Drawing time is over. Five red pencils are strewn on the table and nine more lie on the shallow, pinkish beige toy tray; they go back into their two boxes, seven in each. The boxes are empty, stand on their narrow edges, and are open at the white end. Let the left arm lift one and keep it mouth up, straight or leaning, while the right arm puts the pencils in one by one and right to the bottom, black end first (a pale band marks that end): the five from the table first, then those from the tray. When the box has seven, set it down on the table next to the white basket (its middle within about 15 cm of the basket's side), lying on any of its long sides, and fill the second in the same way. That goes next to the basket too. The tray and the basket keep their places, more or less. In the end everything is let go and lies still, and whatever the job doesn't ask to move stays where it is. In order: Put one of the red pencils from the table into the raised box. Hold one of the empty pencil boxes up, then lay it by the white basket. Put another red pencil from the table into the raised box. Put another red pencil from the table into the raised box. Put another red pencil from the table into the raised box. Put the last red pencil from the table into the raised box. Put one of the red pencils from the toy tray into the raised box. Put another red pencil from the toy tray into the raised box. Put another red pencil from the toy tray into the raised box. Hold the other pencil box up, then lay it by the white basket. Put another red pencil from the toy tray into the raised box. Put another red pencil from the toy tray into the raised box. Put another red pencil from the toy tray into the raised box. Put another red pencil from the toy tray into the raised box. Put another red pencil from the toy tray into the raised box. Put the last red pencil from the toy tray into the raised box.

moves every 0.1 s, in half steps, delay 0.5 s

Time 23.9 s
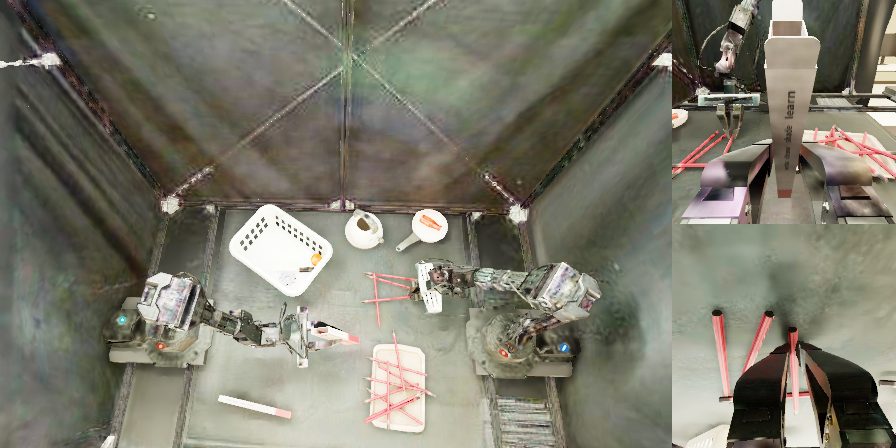C564 R558809339467594498509501400003 L506774303600504502498499600016

R430404475538406513498
R425404471540400514498
R421402472542396513498
R421400472544398514498
R421400472546400514498
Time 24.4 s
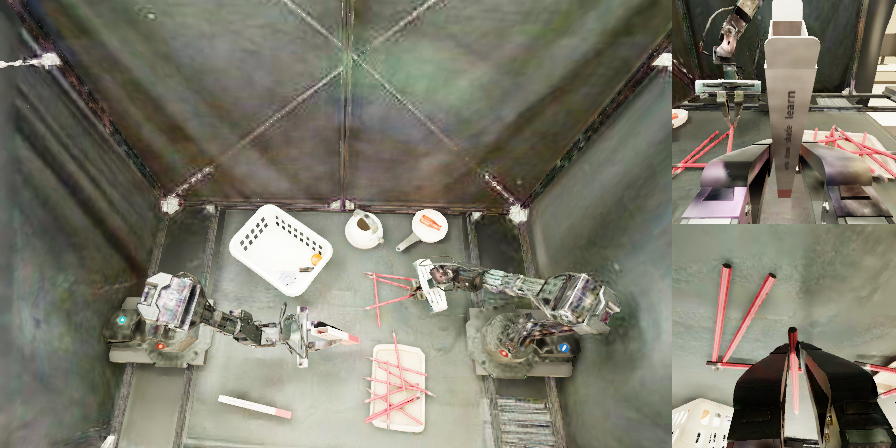C564 R556798337466594497531509405003 L506774303600504502498499600016

R421400472546402514498
R423398472544404514498
R421400472545406512498
R421400472547410512498
R420398467547412512498
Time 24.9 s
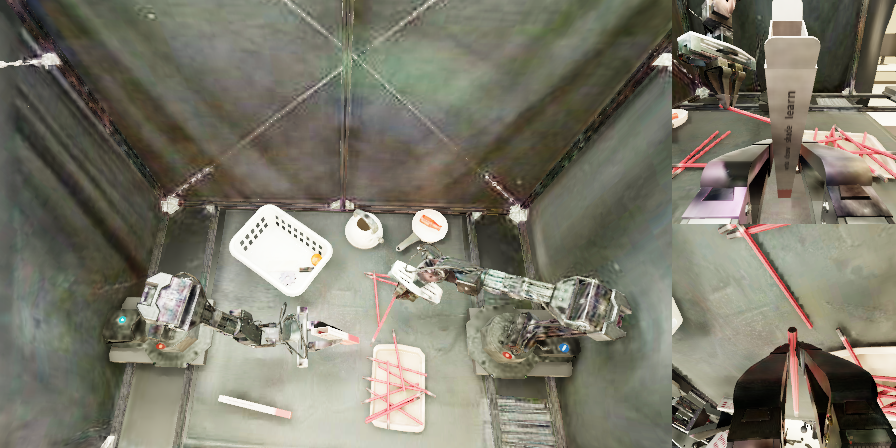C564 R541779331461592496585534460003 L506774303600504502498499600016

R413394465546420514498
R407390463543426517498
R396382459539434522498
R391376455536442525498
R387372453534448529498
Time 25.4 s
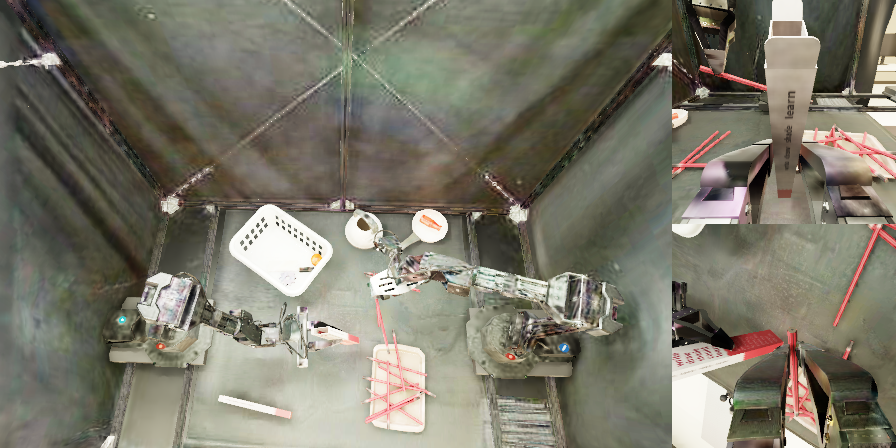C564 R525760326457590497582540540003 L506774303600504502498499600016

R387368449534450531498
R387368449533454533498
R388368450535456534498
R402386448530464534498
R418404445527470533498
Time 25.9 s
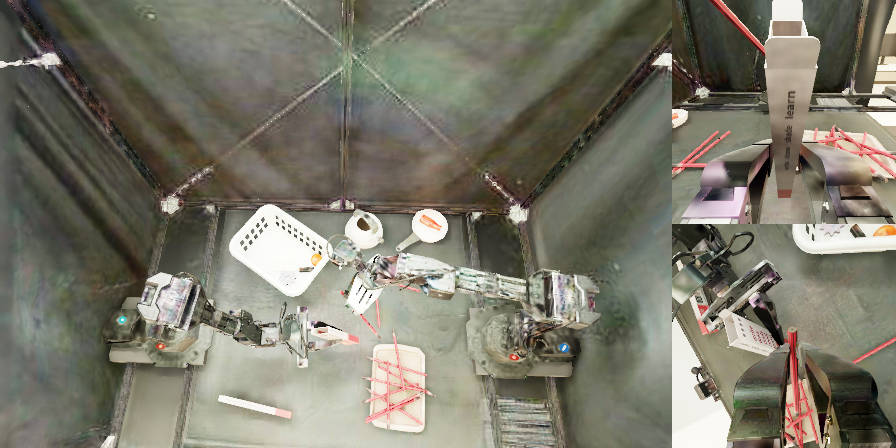C564 R504739318448586499544528585003 L506774303600504502498499600016

R444444448518480526498
R467474450510486519498
R484486460506492513498
R496494471503496510498
R501492479500498506498
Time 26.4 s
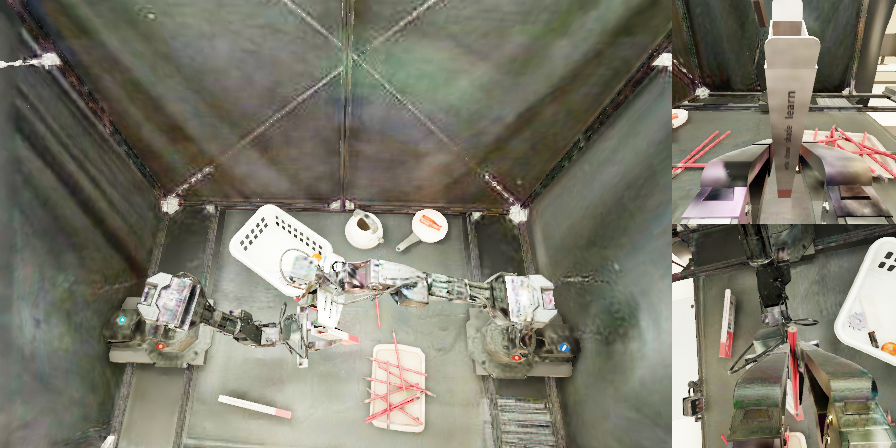C564 R479718309433574499510511599003 L506774303600504502498499600016

R505484487500498506498
R506472489499498508498
R506472489500498506498
R508468490500498506498
R508468490500498506498
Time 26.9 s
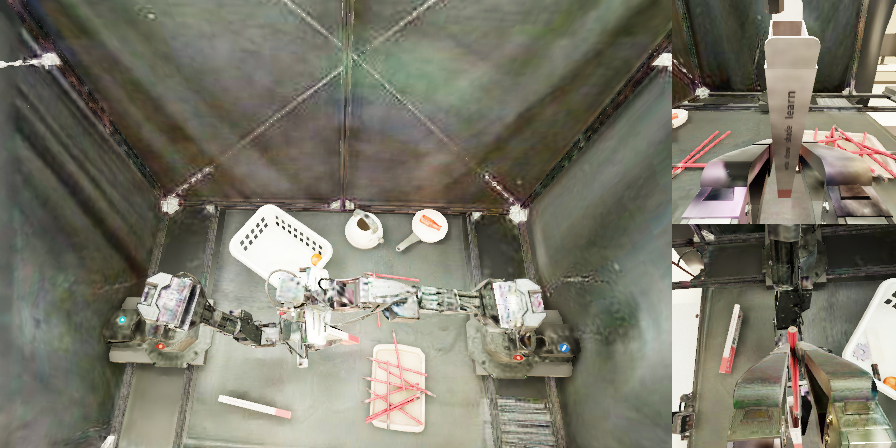C564 R473718303428569499502504600003 L506774303600504502498499600016

R507470492499500508498
R505472493497500508498
R503482497
hold
hold
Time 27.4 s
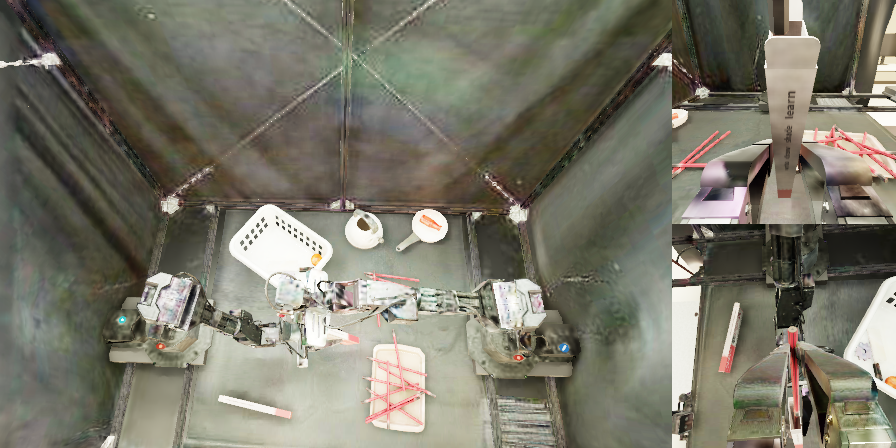C564 R473719302428570499502503600003 L506774303600504502498499600016

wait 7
R500502500
R500504500503500499498
R500510500
R500514500
R503520499503498499498
R505522498
R509524499
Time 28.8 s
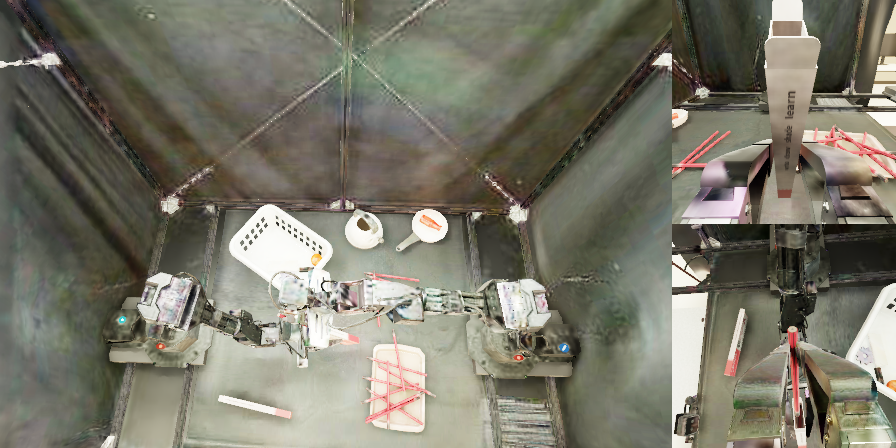C564 R473715301426567498501504600003 L506774303600504502498499600016

R511526498
R517538500
R522544499
R529566497
R533580497500500500498
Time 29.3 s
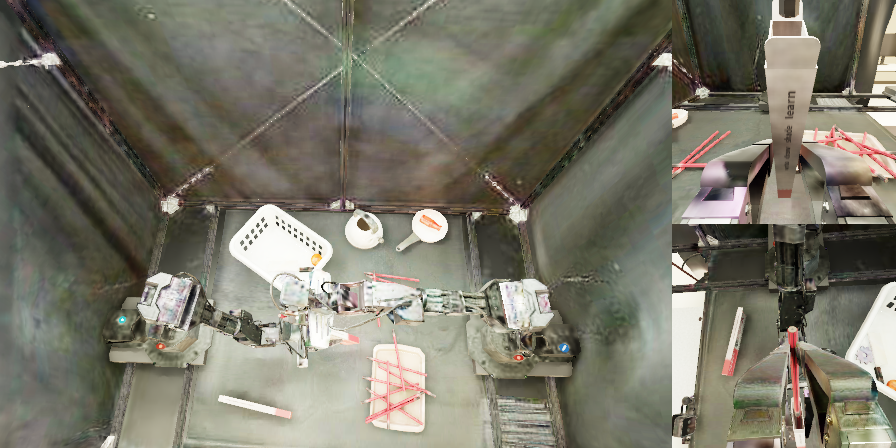C564 R474718301426567499502504600003 L506774303600504502498499600016

R535594498
R536602496503500499498
R536602496
R534600493504498501498
R527580495
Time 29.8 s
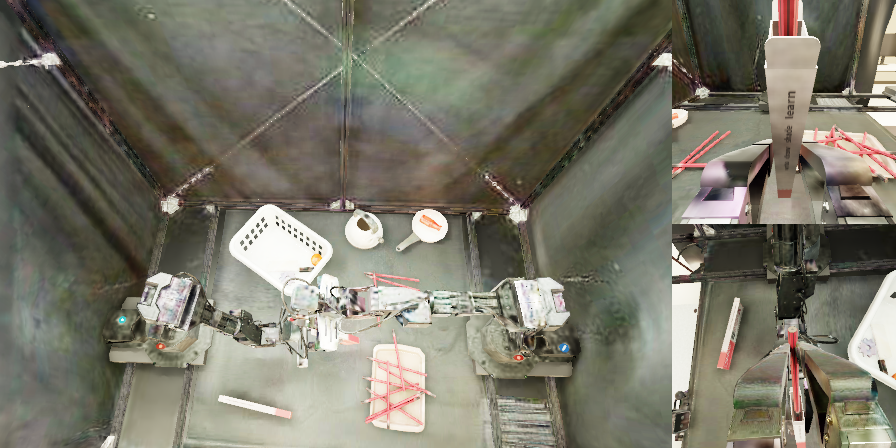C564 R478727301426567499502504600003 L506774303600504502498499600016

R520562497
R511536498503500499528
R506522496501500496528
R503514497501498496519
R503514497
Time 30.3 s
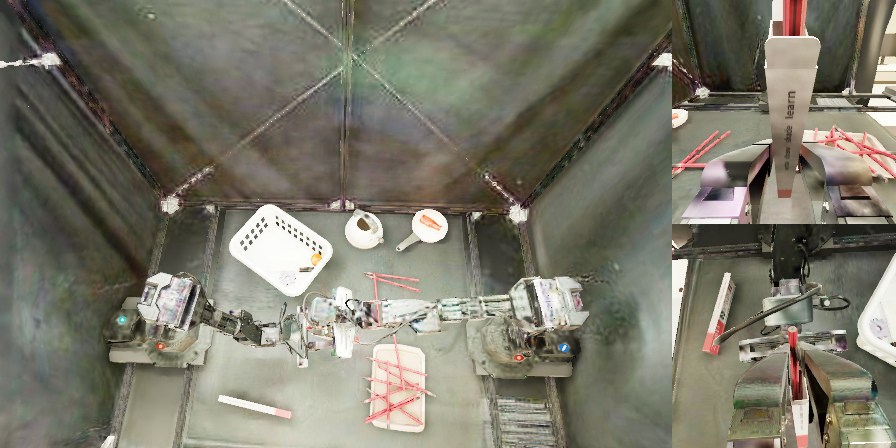C564 R486746301425566499502503600003 L506774303600504502498499600016

R503512499
R503512499
R503510499
R503512499
R501508498
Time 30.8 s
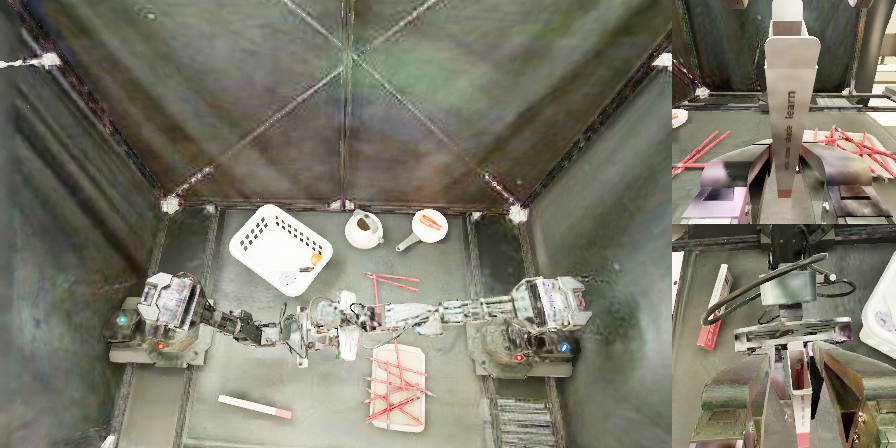C564 R487750300424565500502503600030 L506774303600504502498499600016

R501506498
R500506500
R500504500
R500504500
R500504500
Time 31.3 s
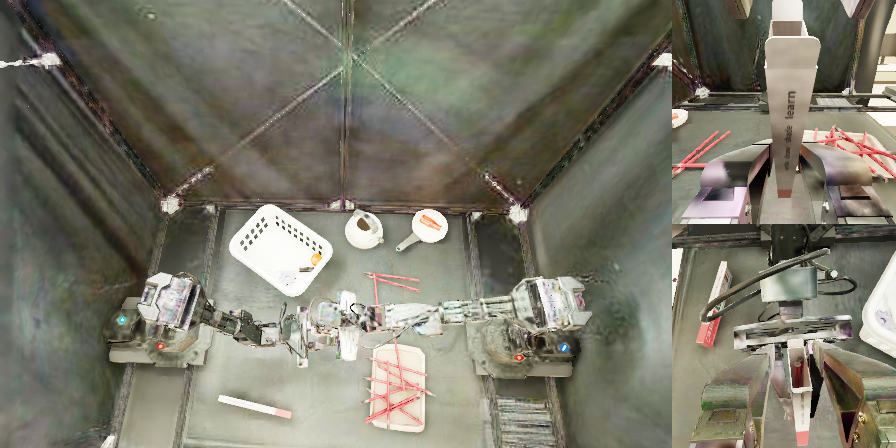C564 R488751300425566500501502600030 L506774303600504502498499600016

R497504501
hold
hold
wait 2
R506488500
R515478501
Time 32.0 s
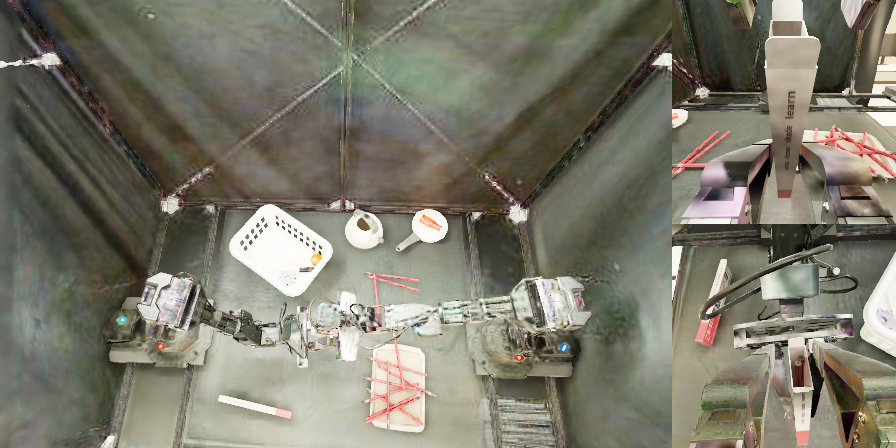C564 R488752300425566500501502600030 L506774303600504502498499600016

R535462504504498499500
R551448506511494500500
R573468515527480490506
R588498521542470483506
R602538530556458473509 L503500492
R607564538563450467506 L501500485
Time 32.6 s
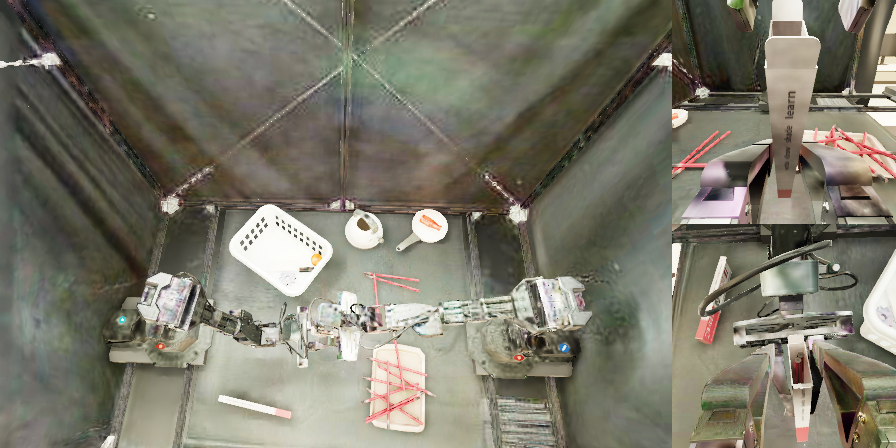C564 R489751300426567500501502600030 L506774303600504502498499600016

R606580542565444462508 L501500468
R601584545562440456506 L501500456501502503490
R585588547557440452506 L504498459
R571592546554440449500 L503496467
R553596547547438445500 L505494480
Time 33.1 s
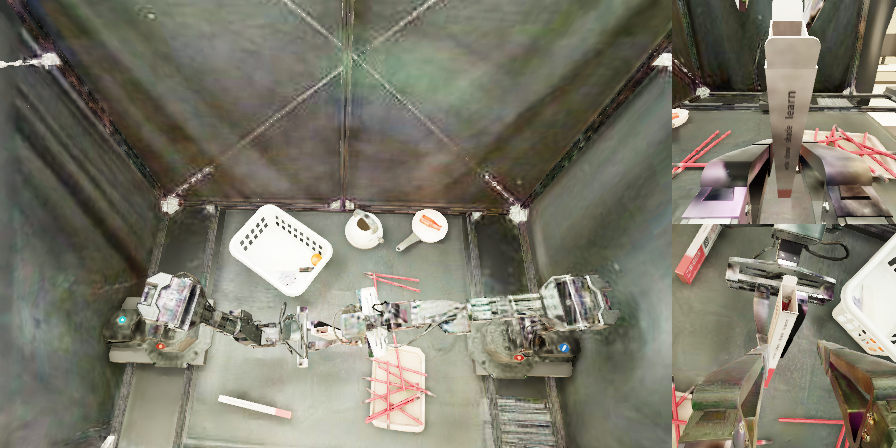C564 R507751304435575504476474594039 L505774303600504502498500600016

R545602546544438441500 L504494489
R539602546537440439500 L505494493
R536602541530442439500 L505494493
R528594533521456446500 L505494493
R518580528514468456500 L504494495
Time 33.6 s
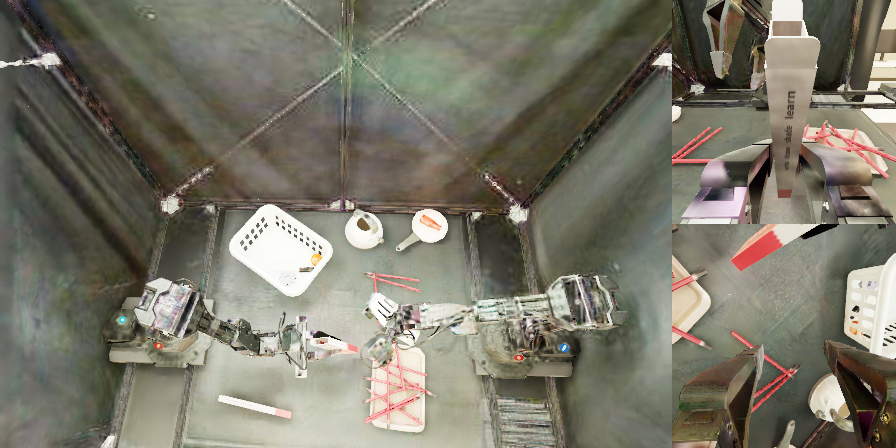C564 R525769312458590516424456549048 L505775297600506502498499600016

R508558518508484471500 L502496494
R504540512504494482500 L502496494
R501518509501500492500 L501496496
R500506506
R500500506
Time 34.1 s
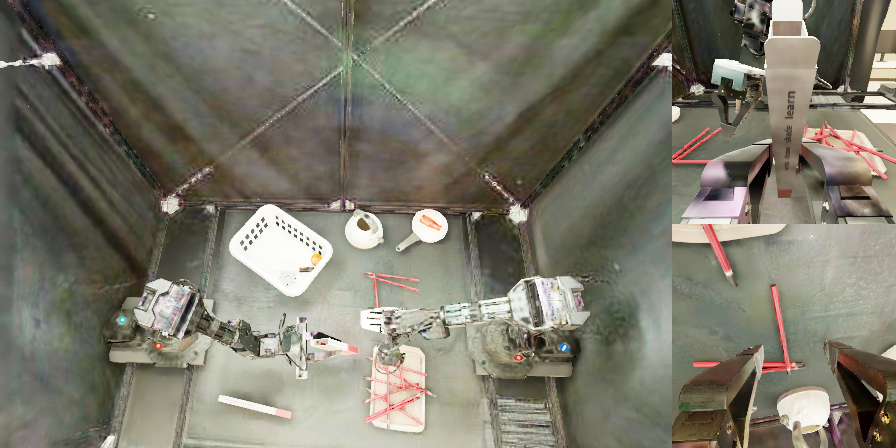C564 R533791320490596526400490500048 L505775296600506502498499600016

R500500506
R500500506
R500498506
R501500504
hold
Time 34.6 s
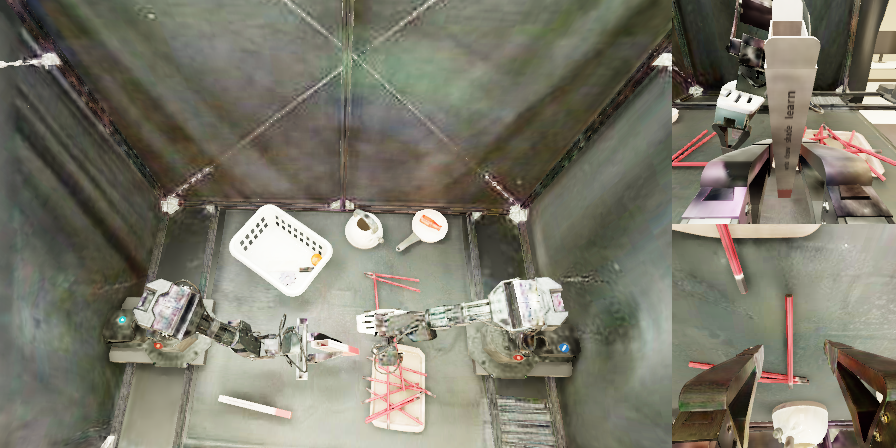C564 R534797321499596528400500494048 L506774296600506502498499600016

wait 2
R502506501500500500479
R501510498500500500479
R503512499500500500489
R504514499
R509518499
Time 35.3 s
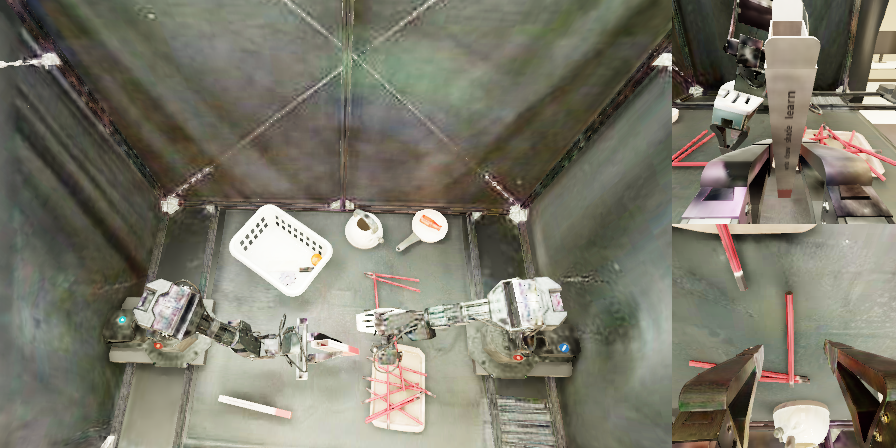C564 R534797322499596528400501495048 L506774296600506502498499600016

R511520500
R511520498
R511522498499500497500
R513520498
R513520498
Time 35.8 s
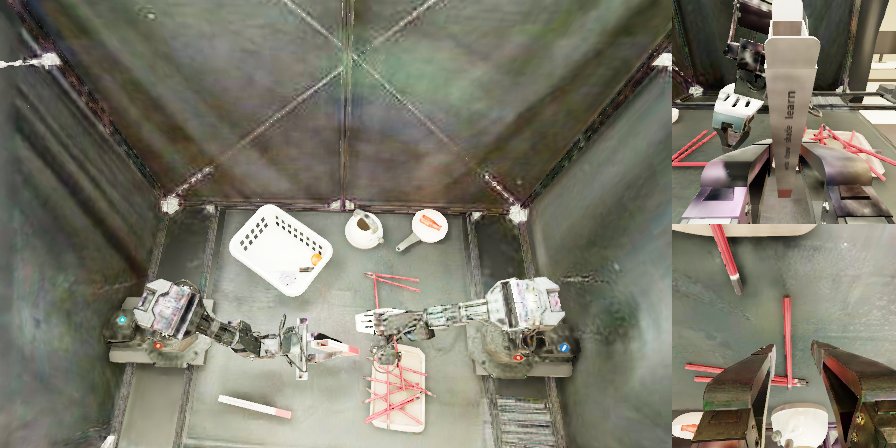C564 R533799321499596528400500495028 L506774296600506502498499600016

R513520500
R511518498
R511520500
R511522500
R511522500
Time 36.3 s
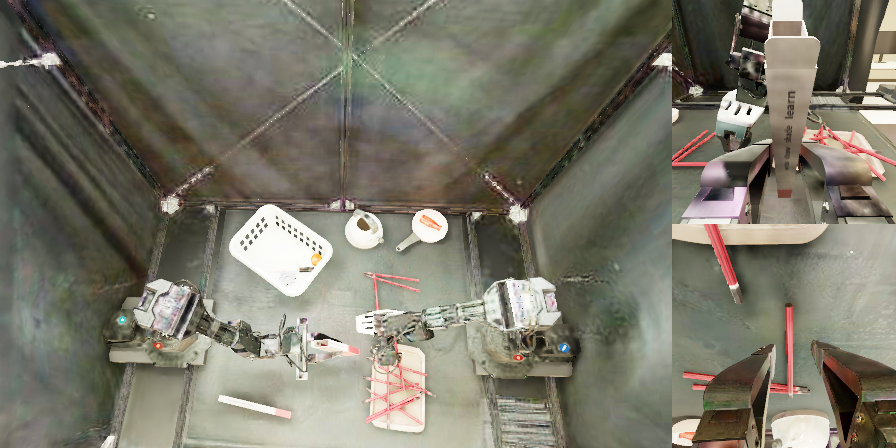C564 R533802321499596528400500494028 L506774296600506502498499600016

R511522500
R511522500
R511522500
R511520498
R513516498
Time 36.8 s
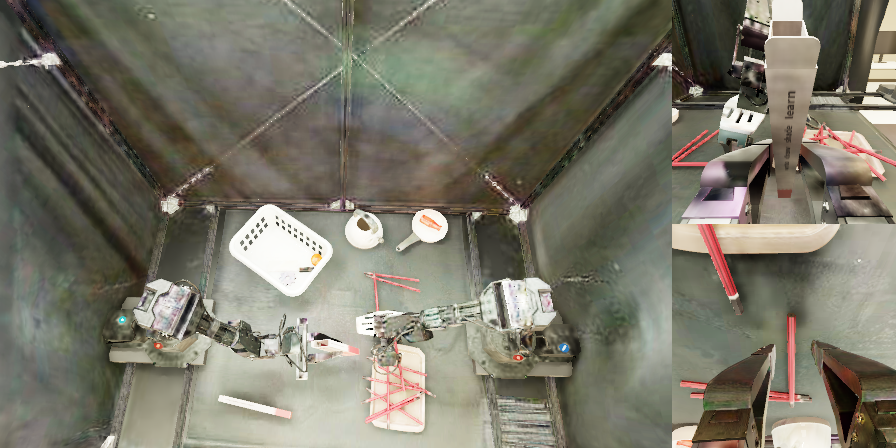C564 R534805321499596527400500494028 L506774296600506502498499600016

R516514497
R516516497
R518516498
R500500500500500500500
R500500500
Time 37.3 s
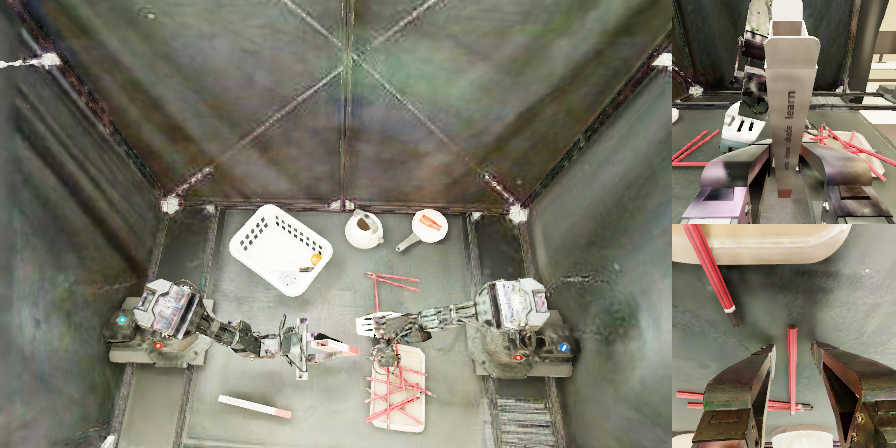C564 R534808321499596527400500494028 L506774296600506502498499600016

hold
hold
R504506499500500500473
R507508498500500500473
R510510497500500500486
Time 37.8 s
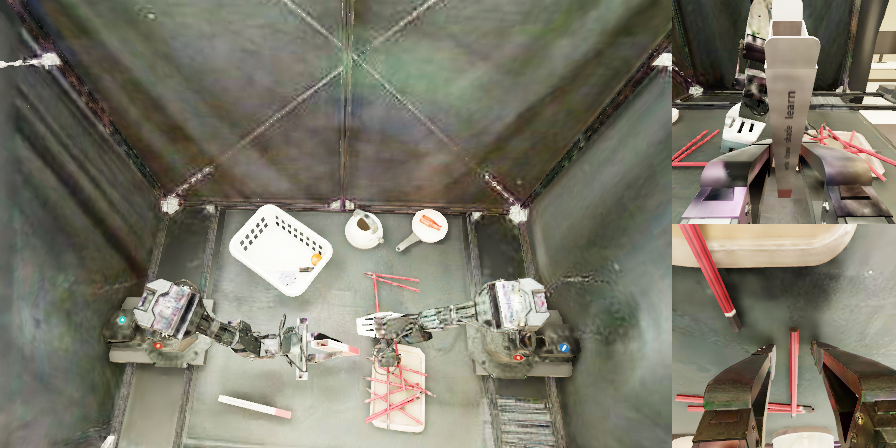C564 R534809321498596527400500494028 L506774296600506502498499600016

R511510500
R510508497
R511508498
R511508498
R511508498
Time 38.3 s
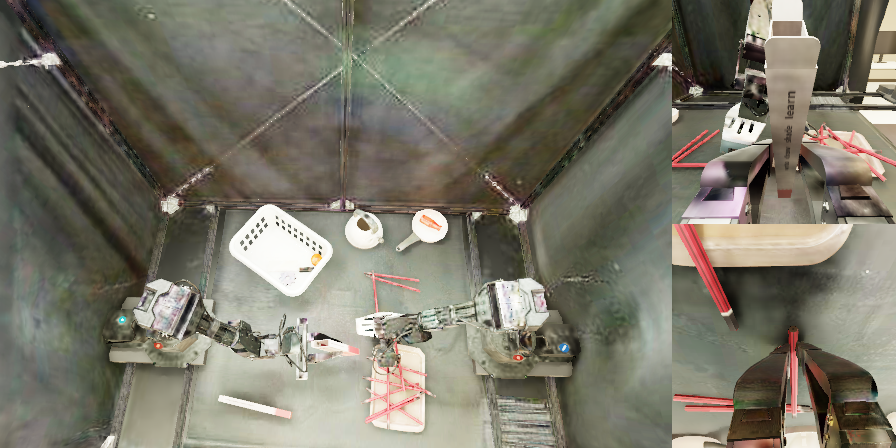C564 R533809321497596528400499494003 L506774296600506502498499600016

R511508498
R511510498
R511496498
R511486498
R501450496498510506498
R488418492497516514498
R462388488494530530498
R444370484489544543498
R428360481483552549498
R423356479479554552498
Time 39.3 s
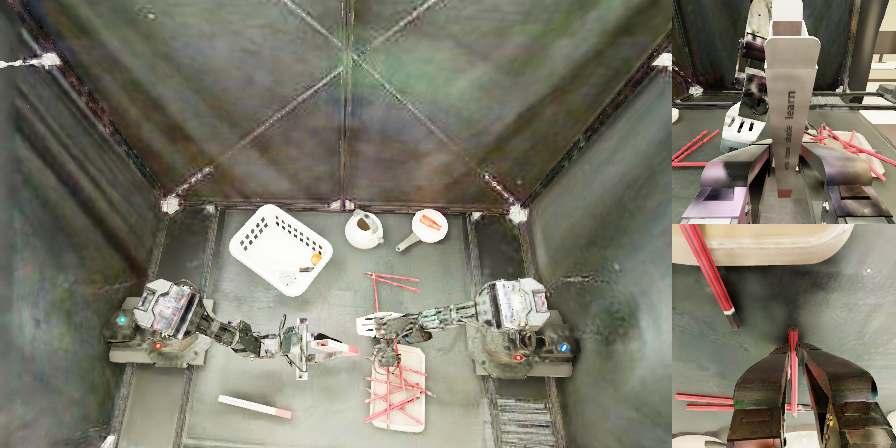C564 R534808321498596528400499495003 L506774296600506502498499600016

R421354478476556551498
R421352478471554551498
R419352477468552548498
R418350479466552547498
R416352479460552545498
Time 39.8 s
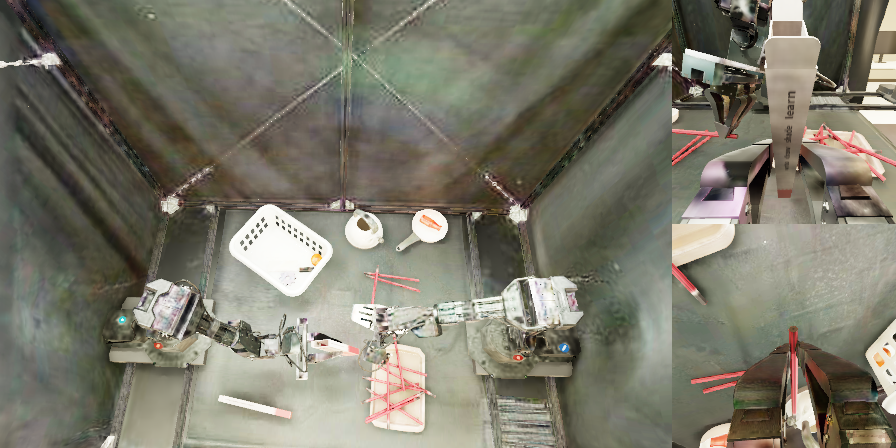C564 R524784319481595524406476524003 L506774296600506502498499600016

R414352478457552544498
R410358478453552543498
R409362476450550539498
R409362476448546539498
R411360477445542540498
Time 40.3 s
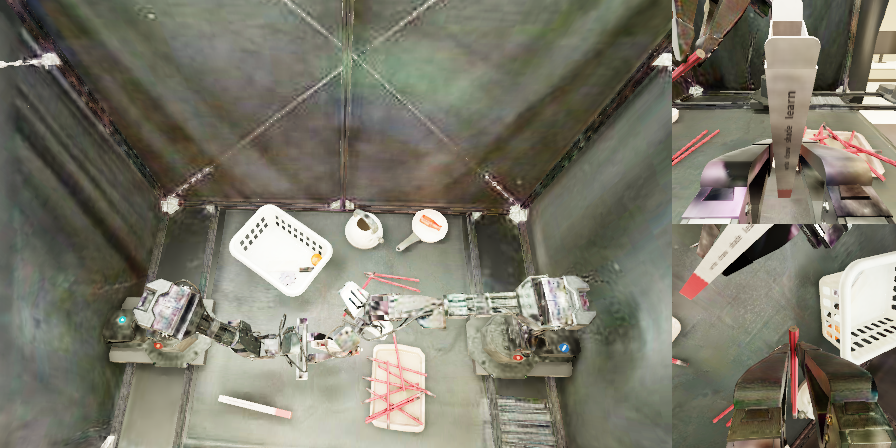C564 R507754314457589516438458566003 L506774296600506502498499600016

R422384474451534536498 L500500506
R432406471457528531498 L499500515
R453452466469518521498 L499500532
R471486462482510515498 L498500546498498499490
R485502459490502509498 L498502548
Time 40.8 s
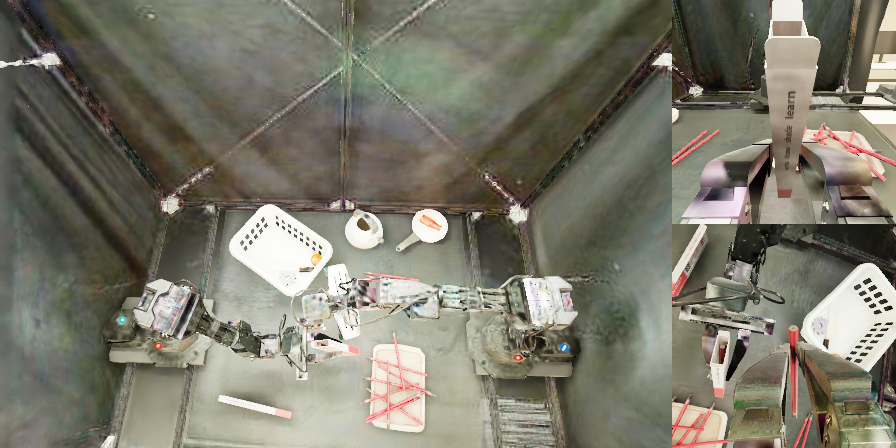C564 R487725309436577507482476595003 L506774296600506502498499600016

R494510464495500507498 L495506538
R500504477 L494506523
R503494486 L493508514
R504484489 L495506509
R506482489 L494506511
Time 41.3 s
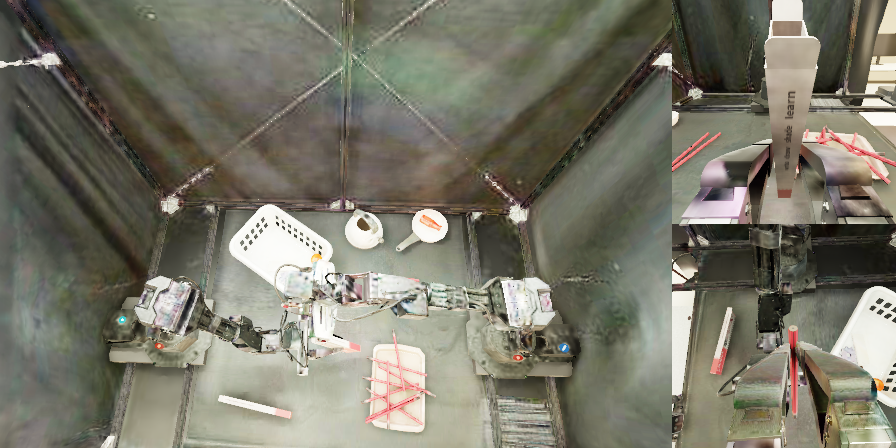C564 R475714305425567502502499600003 L506773299600504500500499600016

R506480489 L494506511
R506480489 L494506511
R506486489 L495506509
R505488493 L498504506
R501494496 L499502504
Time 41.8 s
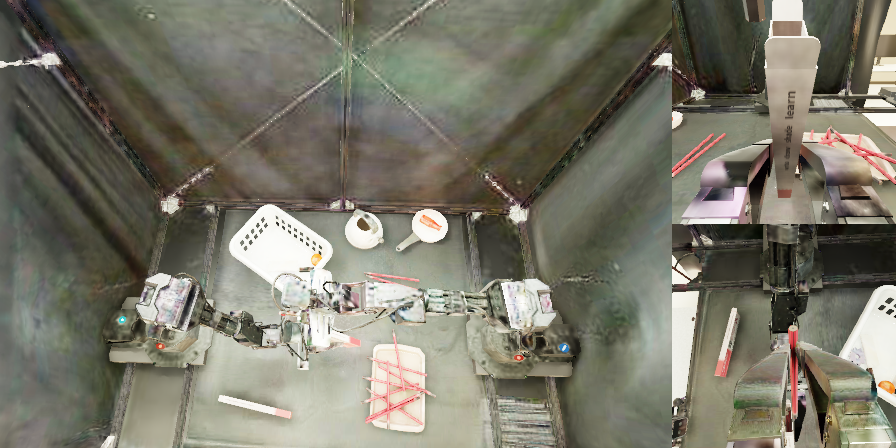C564 R474717302425566501502500600003 L506773301600504500500499600016

hold
hold
hold
hold
R499504502
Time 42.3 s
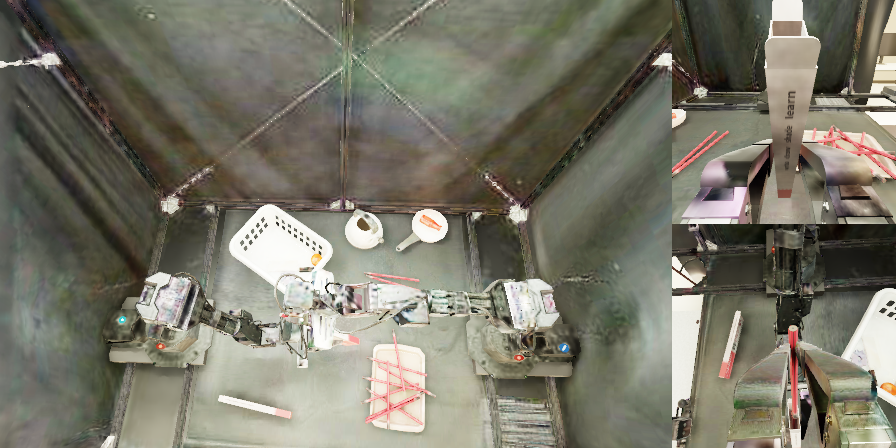C564 R475715301424565501501501600003 L506774303600505501499500600016

R500506500
R502514501
R503520499
R506522500
R510522501
R516528502
R519538500
R525558501
R529574502500498500498
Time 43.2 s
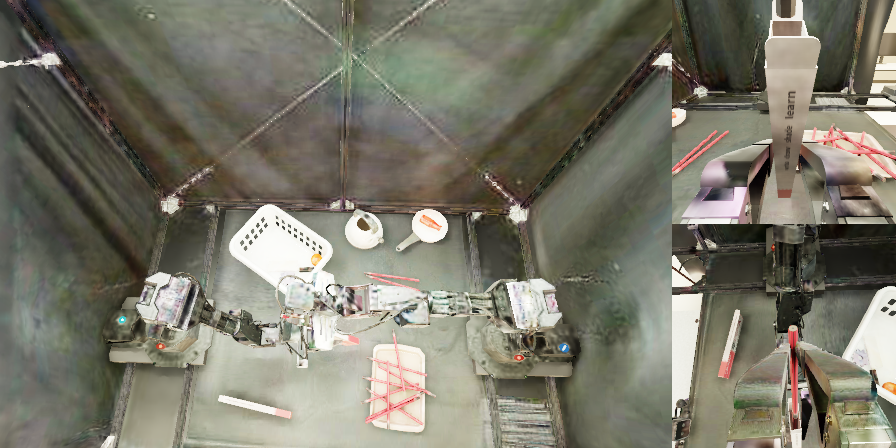C564 R475717301424565501502501600003 L506774303600505501499500600016

R532592505
R532600505498500499498
R531602507
R530600511498500499498
R523576513
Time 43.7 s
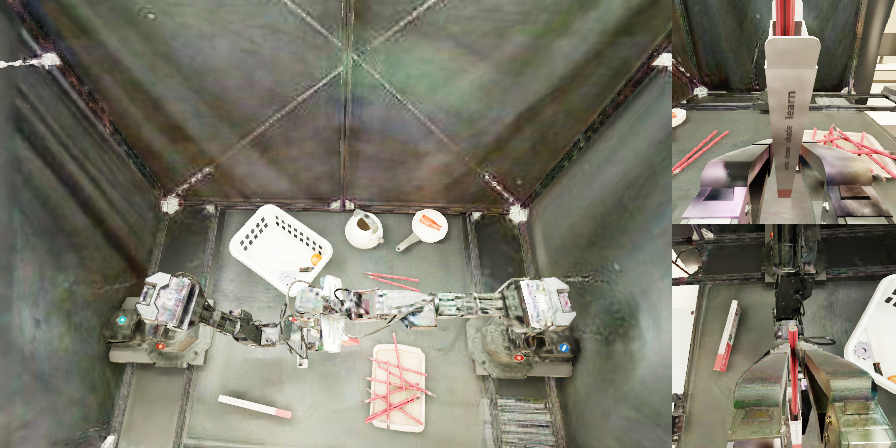C564 R479726301424565500501501600003 L506774303600505501499500600016

R517556512
R508532513498502499528
R502520511499502497528
R500510511501502498519
R500508511
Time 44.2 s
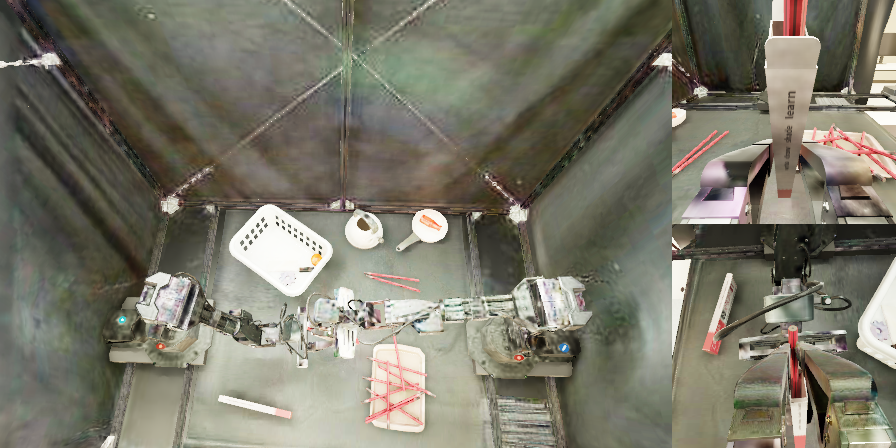C564 R487746301424564498500502600003 L506774303600505501499500600016

R500508511
R499508508
R499506508
R500506506
R499506504
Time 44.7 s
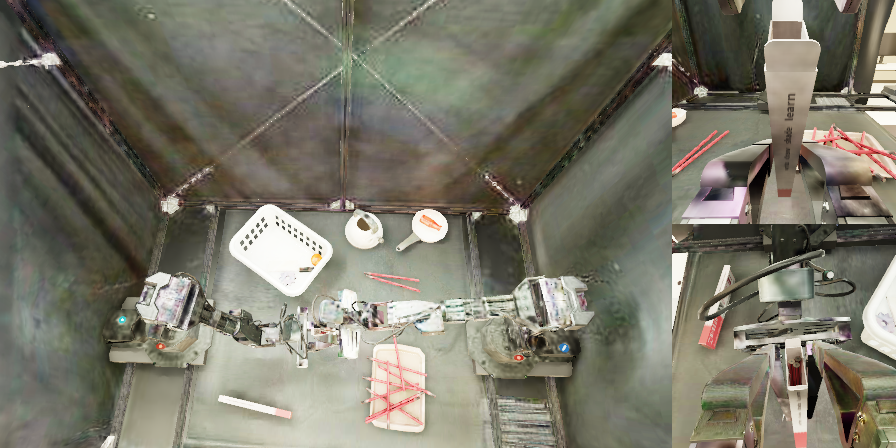C564 R488751301423564498500503600029 L506774303600505501499500600016

R498506499
R498506499
R498506499
hold
hold
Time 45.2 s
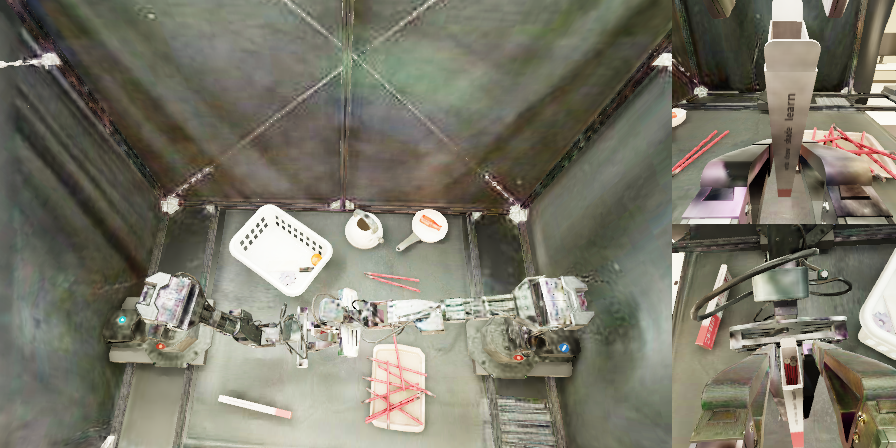C564 R488751302423564499501503600029 L506774303600505501499500600016

hold
hold
hold
R506488500
R515476501
